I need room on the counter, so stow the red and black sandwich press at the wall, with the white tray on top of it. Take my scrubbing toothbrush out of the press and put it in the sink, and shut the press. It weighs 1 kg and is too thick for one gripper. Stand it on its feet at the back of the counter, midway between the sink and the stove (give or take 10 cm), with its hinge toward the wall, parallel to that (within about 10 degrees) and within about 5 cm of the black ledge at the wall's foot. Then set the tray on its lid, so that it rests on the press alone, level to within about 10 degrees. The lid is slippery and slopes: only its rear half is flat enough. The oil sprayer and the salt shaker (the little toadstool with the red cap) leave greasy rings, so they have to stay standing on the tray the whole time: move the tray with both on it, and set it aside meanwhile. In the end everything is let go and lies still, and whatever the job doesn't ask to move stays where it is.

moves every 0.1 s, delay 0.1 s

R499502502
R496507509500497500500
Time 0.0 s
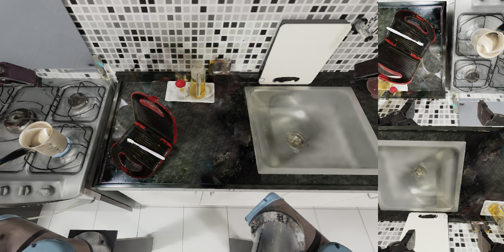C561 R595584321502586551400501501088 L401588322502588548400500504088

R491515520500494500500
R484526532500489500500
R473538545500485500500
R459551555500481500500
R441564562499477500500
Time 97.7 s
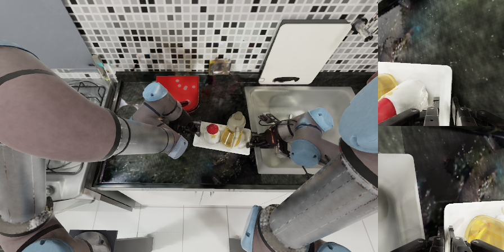C561 R560701330451587509415450516008 L505701344549587491415550515020

hold
L500500499500500500490
L501499499500500500493
L501499499500500500493
L501499499500500500493
R499491500 L500491499
R499482500 L500482499
R499466501 L500465500
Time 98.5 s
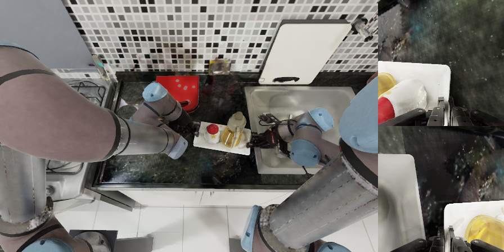C561 R561701330451587509415450516008 L504701344549587492414550515008

R498452502 L500451501
R496441505 L497440504
R493433509 L495433508
R490445513 L491444512
R488458516 L489458514
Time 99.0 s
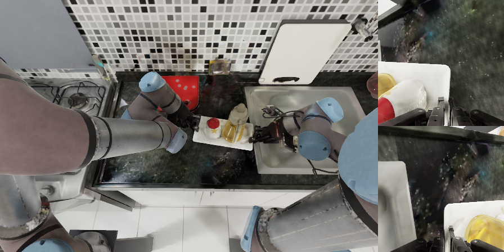C561 R560687331451587509415450516008 L504688345549587492414549515008

R486472518 L487471515501499499493
R486482519501499500492 L487481516
R485487520 L486486516
R485490520501498500492 L486488517501498499493
R486492518 L487490516
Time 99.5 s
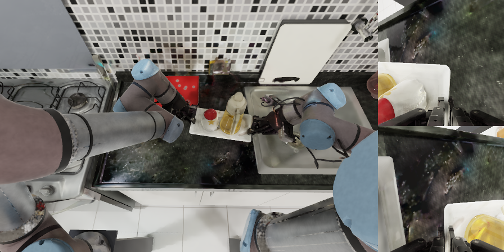C561 R556678336451587509415450515008 L500679349549587493414550514008

R486494519 L487492516
R486496519501498500493 L487494516
R485498520 L486496517501498500493
R485499520 L486497518
R485500521501498500492 L486498518
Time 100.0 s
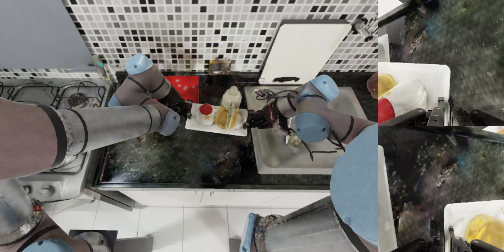C561 R552677341451587509414450513008 L496677354549587494414550513008

R485500521 L486499518
R484500521 L485499518501499500493
R488500516 L489499514
R487500516501499500493 L489499514
R487500517 L489499514501499500493
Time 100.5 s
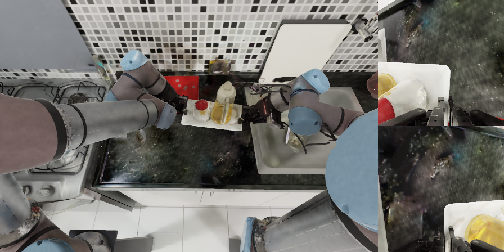C561 R548677347451587508414450512008 L491677359549587495414550512008

R486500518501499500493 L487499516
R485500520 L486499517501498499493
R485500521501498500493 L486499518
R485500521 L486499518
R485500521 L486499518
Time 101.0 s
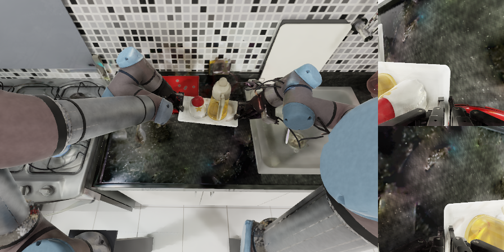C561 R544677352451587509414450510008 L487677363550587497414550511008

R488500516 L489499514
R488500516501499501493 L489499514501499500493
R487500516 L488499514
R486500518501498500493 L487499515
R485500520 L486499517501498500493
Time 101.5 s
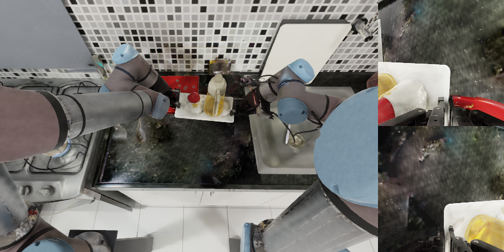C561 R541677357451587509414450509008 L484677367550587498414550511007

R484500521 L485500518
R484500521501498500493 L485500518
R484500521 L485500518
R488500516 L489499514
R488500516 L489499514501499500493
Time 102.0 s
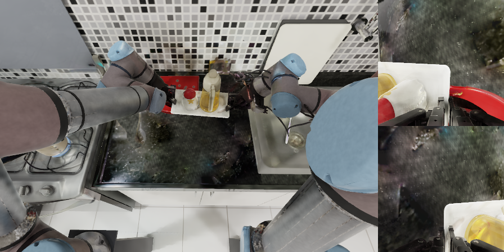C561 R536677363451587508414450507008 L479677372550587499414550510007

R488500516501499500493 L489499514
R486500518 L488499515501498500493
R485500519501498500492 L486500517
R484500520 L486500518
R484500521 L485500518
